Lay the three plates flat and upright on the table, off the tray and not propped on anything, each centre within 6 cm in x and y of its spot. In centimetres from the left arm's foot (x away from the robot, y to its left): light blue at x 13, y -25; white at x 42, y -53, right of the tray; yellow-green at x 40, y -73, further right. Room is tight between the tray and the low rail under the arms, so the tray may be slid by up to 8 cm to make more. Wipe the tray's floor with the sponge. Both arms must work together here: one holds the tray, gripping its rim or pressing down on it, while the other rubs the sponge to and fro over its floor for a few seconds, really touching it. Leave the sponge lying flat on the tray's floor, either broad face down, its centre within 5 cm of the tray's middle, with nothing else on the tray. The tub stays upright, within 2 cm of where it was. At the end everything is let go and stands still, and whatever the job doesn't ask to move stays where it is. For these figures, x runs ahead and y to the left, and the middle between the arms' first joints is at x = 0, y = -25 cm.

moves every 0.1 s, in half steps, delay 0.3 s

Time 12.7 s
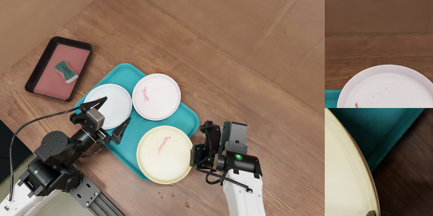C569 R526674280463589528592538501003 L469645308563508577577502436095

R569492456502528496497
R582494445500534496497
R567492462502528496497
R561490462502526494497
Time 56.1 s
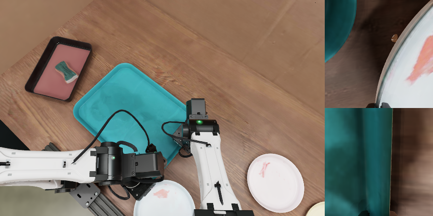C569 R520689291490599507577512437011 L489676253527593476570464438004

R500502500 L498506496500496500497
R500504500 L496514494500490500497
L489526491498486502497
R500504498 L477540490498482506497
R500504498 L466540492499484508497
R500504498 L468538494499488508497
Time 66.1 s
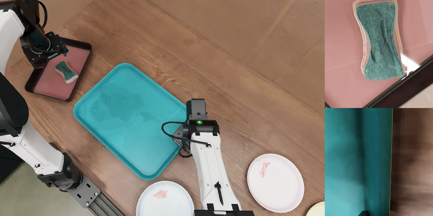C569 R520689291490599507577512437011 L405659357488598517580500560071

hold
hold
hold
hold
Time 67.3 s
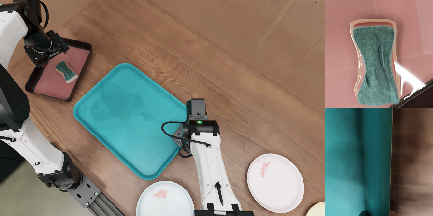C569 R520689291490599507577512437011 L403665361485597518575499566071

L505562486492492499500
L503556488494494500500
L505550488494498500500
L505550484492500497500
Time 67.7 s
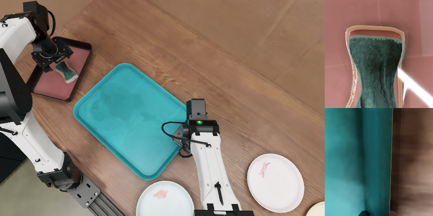C569 R520689291490599507577512437011 L402674363484597516570499572071

L505546486
L505544486
L505542482494500500500
L505536482
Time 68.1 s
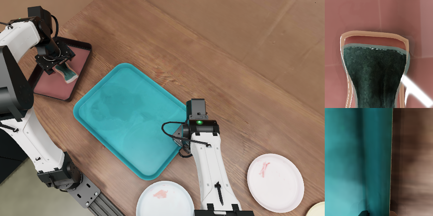C569 R520689291490599507577512437011 L401679364484597516568499573071

L503534482
L503534484494500498500
L503538484494500498500
L503538482494500498500
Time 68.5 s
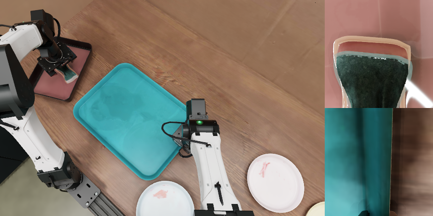C569 R520689291490599507577512437011 L401683364484597516568499573071

L503530480494500498500
L505524480494502498500
L505520482
L505520482494502498500
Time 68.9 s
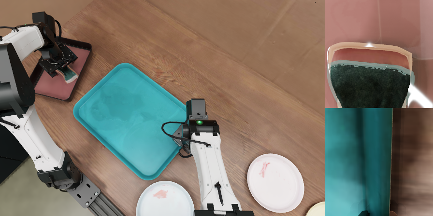C569 R520689291490599507577512437011 L401685365484597516568499573071

L505520482494500498500
L505516486
L505510492
L502506496
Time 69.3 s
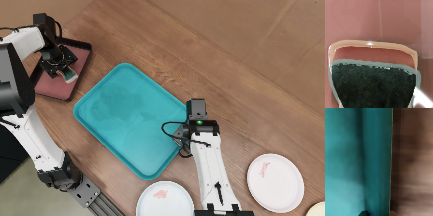C569 R520689291490599507577512437011 L401686364484597515568500573071

hold
hold
hold
L502500500500500500460
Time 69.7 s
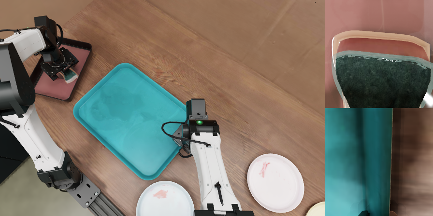C569 R520689291490599507577512437011 L401688362484598514568501573071

L502500500500500500460
L502500500500500500465
L502500500500502500481
L500500500500502500485
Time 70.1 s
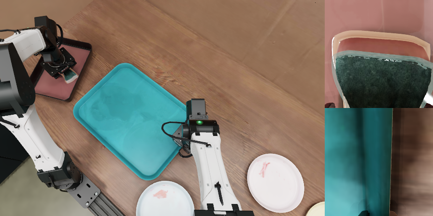C569 R520689291490599507577512437011 L401688362484598514568501573042

L500500500500500500487
L500500500500500500487
L500500500500500500487
L500492502
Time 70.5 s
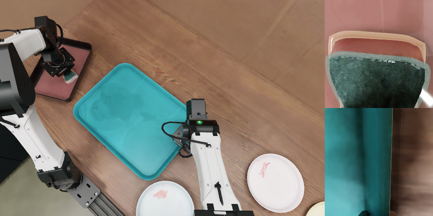C569 R520689291490599507577512437011 L401688362484598514568501573029

L498486506
L493474514
L489462521
L486446529
L486434533508502503490
L490420529510502503490
L492412526510502503490
L497402516510502503490
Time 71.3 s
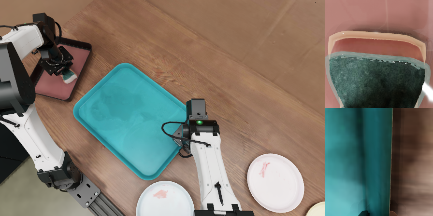C569 R520689291490599507577512437011 L401685362485598510568503573029

L501390510514502503490
L501406512516502503490
L499418522520502503490
L498436526518502503490
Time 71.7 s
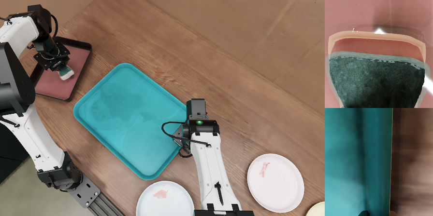C569 R520689291490599507577512437011 L401678361486599506568505573029

L499446520516502503490
L499448520516502503490
L499448520516502503490
L499452520514502503490
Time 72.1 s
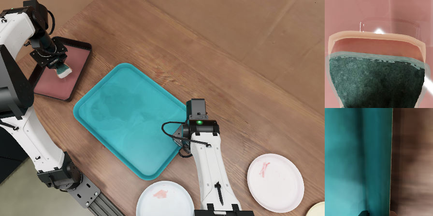C569 R520689291490599507577512437011 L401674361486599507568505573029

L501466514510502503490
L502486504
L502502498
L504506498
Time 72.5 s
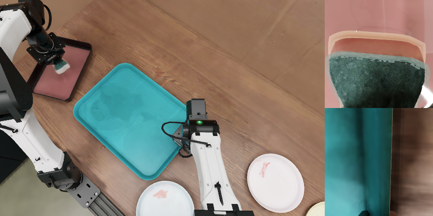C569 R520689291490599507577512437011 L400668363484598513568501574029

L504506498
L502506498
L500506498
L500506496
L500506498
L500506498
L500506496
L500506496
L500506496
L500504496
L500504496
L500504498
L500504498
L500504498
L509502493498504500490
L517498489498510500490
L537490478498522500490
L558474474502536500490
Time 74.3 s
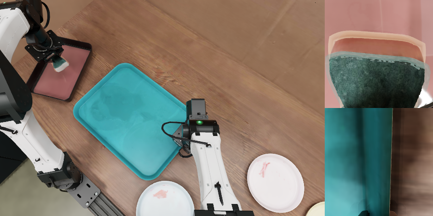C569 R520689291490599507577512437011 L400667363484598515568500573029

L574466469506544500490
L580468469508550499490
L559478480506538498490
L560488478504538498490
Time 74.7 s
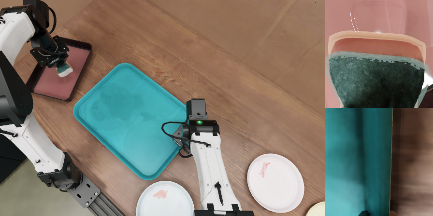C569 R520689291490599507577512437011 L406668358485598512576503565029

L566492474504542498490
L556490478504534498490
L559490480506538496490
L566496476506542496490
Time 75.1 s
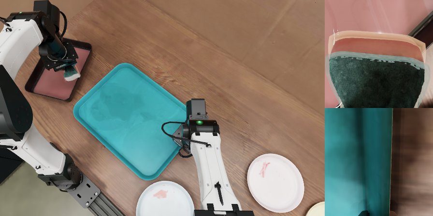C569 R520689291490599507577513437011 L417665353489598516588503547028

L556498478504534496490
L562502478504538496490
L566510476504542496490
L554508477504534496490
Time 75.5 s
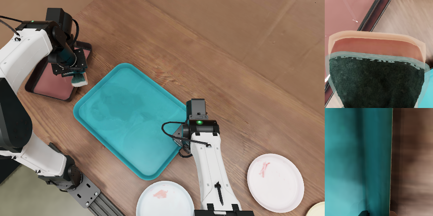C569 R520689291490599507577513437011 L426666348492598518596503529028

L558514478502538496490
L562522478504540496490
L551518481504534496490
L554522475502536496490
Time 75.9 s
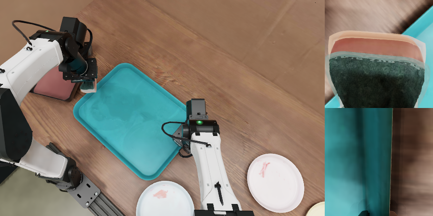C569 R520689291490599507577513437011 L435669344496598519599502510028

L558526476504540494490
L549520479502534496490
L543524481500528496490
L537526490502524496490
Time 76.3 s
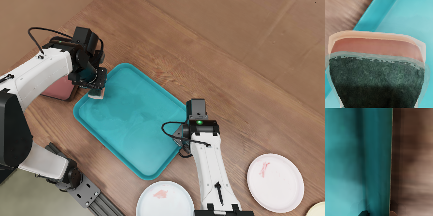C569 R520689291490599507577513437011 L443674340500598520600502491028

L531524492502518496490
L520528493500512496490
L514532497500508496490
L512534495498506496490
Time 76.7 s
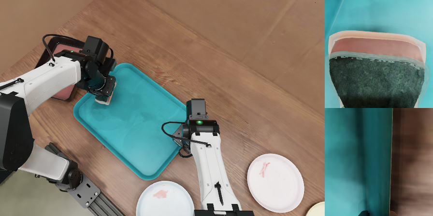C569 R520689291490599507577513437011 L449678337503598520597502477028

L511534493496506496490
L511526493494504498490
L510524497496504498490
L510524499
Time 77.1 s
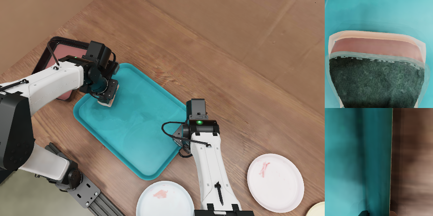C569 R520689291490599507577513437011 L451682337504597522596502473028

L510528499
L508528495
L508524495
L508518497
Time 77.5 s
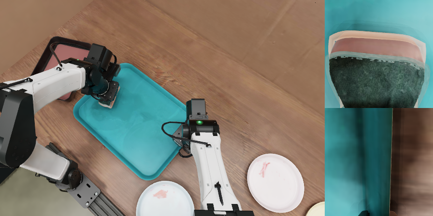C569 R520689291490599507577513437011 L451684337505597522596502473028

L508512499
L508512499
L508510499
L508510499
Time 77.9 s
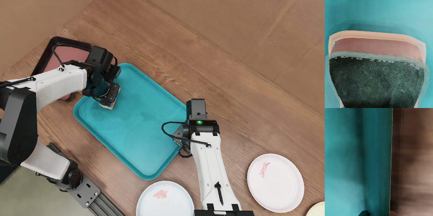C569 R520689291490599507577513437011 L451686336504598522596502472028

L508508497
L506504498
L504502498
hold
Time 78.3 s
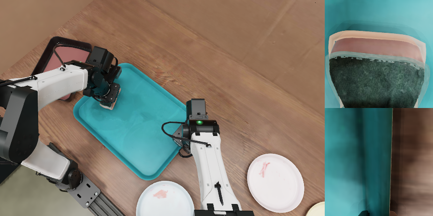C569 R520689291490599507577513437011 L451687336505598521596501472028

hold
hold
L527502488498510500490
L556502476500520500490
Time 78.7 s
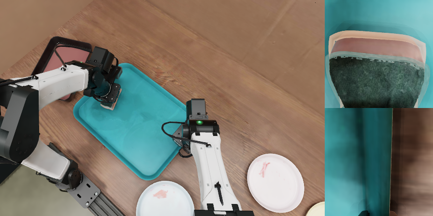C569 R520689291490599507577513437011 L452687336506598521596500472028

L572502469500526500490
L581502457496530496490
L581502449494530496490
L578502449494528496490
L576502443494530496490
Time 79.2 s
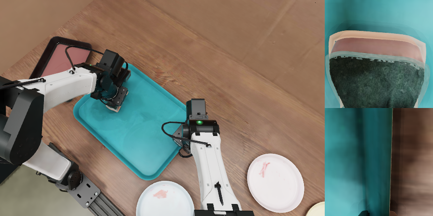C569 R520689291490599507577513437011 L460687333506598521592503461028

L574500437492530495490
L572500435492528495490
L569498428492528495490
L569498420490530495490
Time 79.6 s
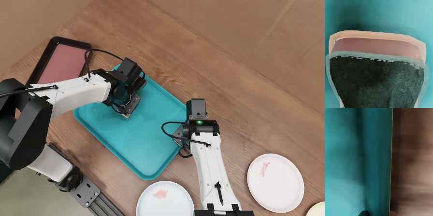C569 R520689291490599507577513437011 L472687327509598520584504445028

L563498420490530495490
L516498465490506495490
L471498510492484497490
L446498535492472497490
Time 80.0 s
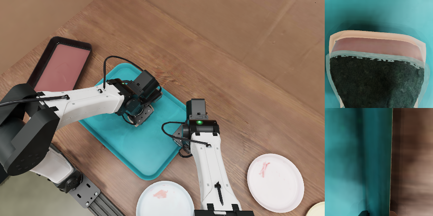C569 R520689291490599507577513437011 L483687317512598518572504431028

L427498547496464500490
L406498558500460506490
L398500561503458512490
L392502555503460514490
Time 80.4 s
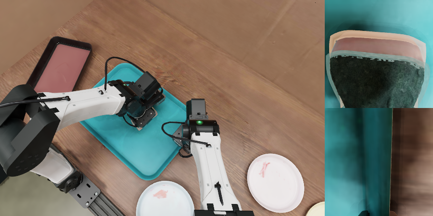C569 R520689291490599507577513437011 L485687316518598512573496431028

L391500549503460514490
L393500545501460514490
L387500539501460514490
L385500537501460512490
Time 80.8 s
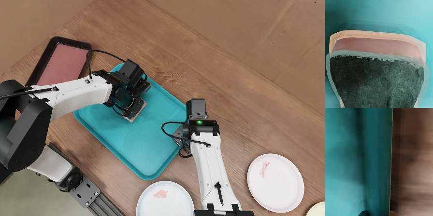C569 R520689291490599507577513437011 L474687325516598514584494446028

L388500531501462512490
L444500504501484512490
L499500480501506512490
L532498468501518512490
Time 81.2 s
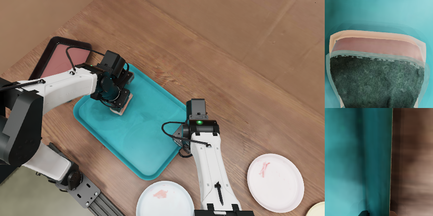C569 R520689291490599507577513437011 L461687331513598516592494462028

L553498457501526508490
L568498448500530502490
L568498446498528500490
L568496442496528498490
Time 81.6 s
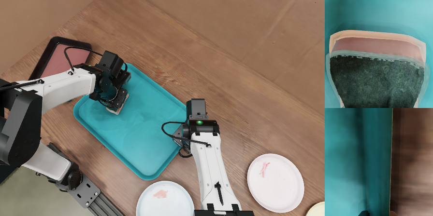C569 R520689291490599507577513437011 L460687331508598518592500460028

L568496438496530498490
L564498436496528498490
L561498432494528498490
L557498428494528498490
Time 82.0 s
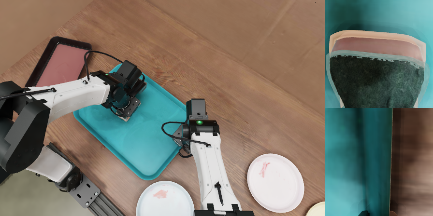C569 R520689291490599507577513437011 L471687324509598517583503444028

L553496427494528498490
L510496469494506498490
L469496510494484496490
L446496533494472496490
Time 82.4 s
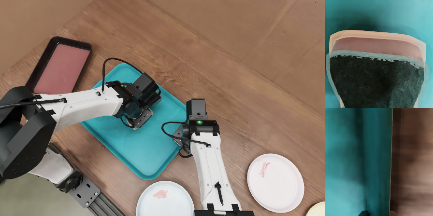C569 R520689291490599507577513437011 L482687314511598516571503430028

L425498547498464500490
L412500554502460504490
L410498554501462508490
L402498552503460508490
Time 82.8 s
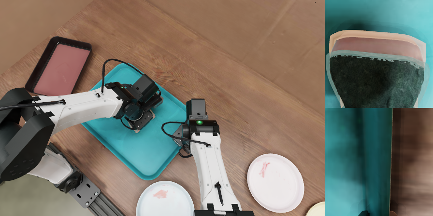C569 R520689291490599507577513437011 L482687314516598512573497431028

L399498549503458510490
L399498543503460510490
L397498537501460510490
L392498533501460510490
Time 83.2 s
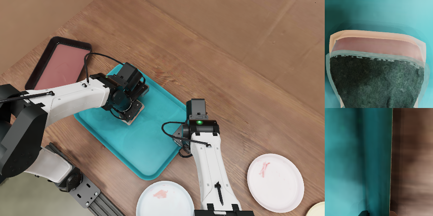C569 R520689291490599507577513437011 L472687322515598514584495445028

L394498529501462510490
L450498503501484510490
L505498480501506510490
L540498467501520510490
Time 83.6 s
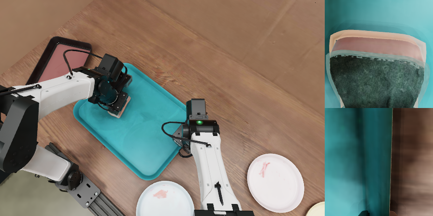C569 R520689291490599507577513437011 L459687328512598516592495462028

L559496456502528506490
L568498448498530500490
L562498448498528498490
L543498461498518498490
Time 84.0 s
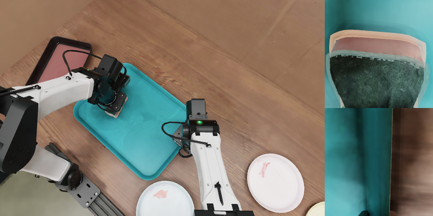C569 R520689291490599507577513437011 L459687327507598518591501459028

L535496462496516498490
L532496464496514498490
L532496464496514498490
L528496466496512498490
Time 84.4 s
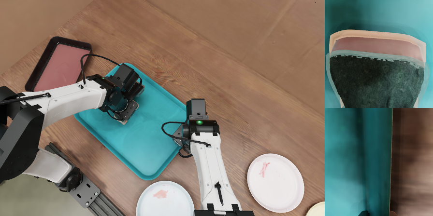C569 R520689291490599507577513437011 L469687321509598517584502445028

L522496469496510496490
L518496471496508496490
L516496473496506498490
L516496475496506498490
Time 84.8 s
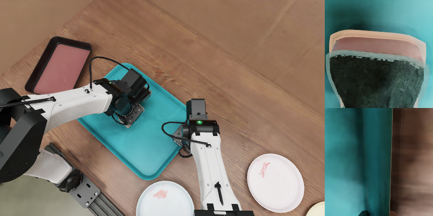C569 R520689291490599507577513437011 L474687318510598516579502438028

L516496475496506498490
L514496477496504496490
L509496481
L505498484
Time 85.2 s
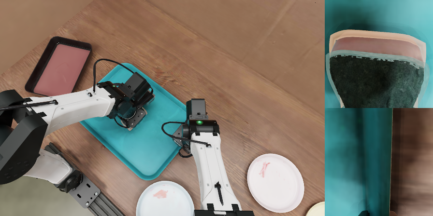C569 R520689291490599507577513437011 L476687315510598516576503435028

L503498488
L503498488
L500500500500500500490
hold
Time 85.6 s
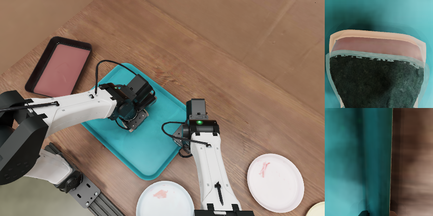C569 R520689291490599507577513437011 L477687314511598516574502433028

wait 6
R500500500498500500527 L500500500500500500536
R500500500498500500527 L500500500500500500536
R498500504500500500519 L498500502500500500521
R496496506 L498500504
R496496506 L498500504
R496496506 L498500504
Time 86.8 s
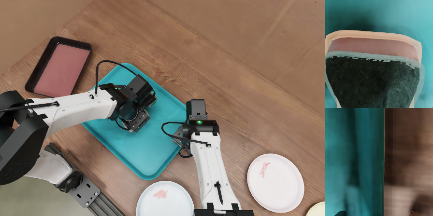C569 R521690290491599506577511437036 L478687313512598515574501433063

R497490508502500502507 L500494506502500502507
R497484512502500502507 L502488506502500502507
R495476516 L505478510
R492464526 L511468519
R492446538510500505500 L520448527506500496500
R489428547514500507500 L524436532508500495500
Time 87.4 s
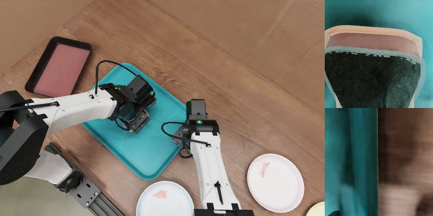C569 R521690289492600504577509437043 L477688313510599513574501433069

R487402547516500507500 L518412529508490495500
R487388543518500507500 L514390529510482495500
R493378520518500507526 L487380551513472491500
R498366498520500507526 L461382570515466491500
